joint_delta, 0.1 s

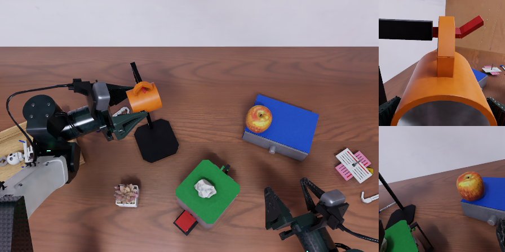R joints -2 2 2 -4 -21 18, 233 -202 185, 94 32 -6, 29 -90 -34, 96. L joints 2 102 50 55 71 -5, 407 114 249, 38 -92 0, -92 -38 3, 58. Camera 74 -4 803, 44 1 -90, 0 -100 -1

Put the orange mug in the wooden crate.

L502487507492499500489
